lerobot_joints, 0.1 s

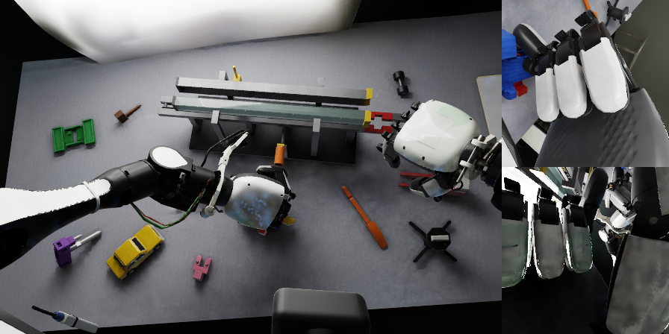R joints -26 -29 41 -63 17 0, 343 -138 168, -45 54 -71, -73 -69 -5, 30, tips 48 101 69, 50 46 74, 23 76 8, 36 74 -7, 49 74 -22. L joints 41 -62 63 86 -50 55, 335 92 47, 7 -6 -100, -39 -92 3, 20, tips 27 -102 63, 26 -55 65, 13 -81 3, 28 -79 -10, 44 -78 -23. Camera 142 22 852, 28 12 -95, 7 -99 -11
{"right_j1.pos": -26.5, "right_j2.pos": -28.5, "right_j3.pos": 41.2, "right_j4.pos": -63.4, "right_j5.pos": 16.9, "right_j6.pos": -0.1, "right_grip.pos": 32, "right_thumb_x.pos": 48.3, "right_thumb_y.pos": 100.6, "right_thumb_z.pos": 68.9, "right_index_x.pos": 50.2, "right_index_y.pos": 46.3, "right_index_z.pos": 74.1, "right_middle_x.pos": 23.2, "right_middle_y.pos": 75.7, "right_middle_z.pos": 8.3, "right_ring_x.pos": 35.7, "right_ring_y.pos": 74.4, "right_ring_z.pos": -7.2, "right_little_x.pos": 48.9, "right_little_y.pos": 74.5, "right_little_z.pos": -22.2, "left_j1.pos": 41.0, "left_j2.pos": -61.7, "left_j3.pos": 62.9, "left_j4.pos": 86.3, "left_j5.pos": -50.1, "left_j6.pos": 55.2, "left_grip.pos": 21, "left_thumb_x.pos": 27.2, "left_thumb_y.pos": -101.5, "left_thumb_z.pos": 62.6, "left_index_x.pos": 26.1, "left_index_y.pos": -55.3, "left_index_z.pos": 65.4, "left_middle_x.pos": 12.8, "left_middle_y.pos": -80.7, "left_middle_z.pos": 2.5, "left_ring_x.pos": 28.4, "left_ring_y.pos": -79.3, "left_ring_z.pos": -10.2, "left_little_x.pos": 44.1, "left_little_y.pos": -78.0, "left_little_z.pos": -23.0}

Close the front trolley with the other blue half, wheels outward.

{"right_j1.pos": -26.5, "right_j2.pos": -28.5, "right_j3.pos": 41.2, "right_j4.pos": -63.4, "right_j5.pos": 16.9, "right_j6.pos": -0.1, "right_grip.pos": 37, "right_thumb_x.pos": 48.3, "right_thumb_y.pos": 100.4, "right_thumb_z.pos": 68.8, "right_index_x.pos": 50.2, "right_index_y.pos": 46.3, "right_index_z.pos": 74.1, "right_middle_x.pos": 23.2, "right_middle_y.pos": 75.7, "right_middle_z.pos": 8.3, "right_ring_x.pos": 35.7, "right_ring_y.pos": 74.4, "right_ring_z.pos": -7.2, "right_little_x.pos": 48.9, "right_little_y.pos": 74.5, "right_little_z.pos": -22.2, "left_j1.pos": 41.1, "left_j2.pos": -61.7, "left_j3.pos": 62.9, "left_j4.pos": 86.1, "left_j5.pos": -50.1, "left_j6.pos": 55.5, "left_grip.pos": 26, "left_thumb_x.pos": 27.2, "left_thumb_y.pos": -102.0, "left_thumb_z.pos": 62.7, "left_index_x.pos": 26.1, "left_index_y.pos": -54.7, "left_index_z.pos": 65.6, "left_middle_x.pos": 12.8, "left_middle_y.pos": -80.7, "left_middle_z.pos": 2.5, "left_ring_x.pos": 28.4, "left_ring_y.pos": -79.3, "left_ring_z.pos": -10.2, "left_little_x.pos": 44.1, "left_little_y.pos": -78.0, "left_little_z.pos": -23.0}
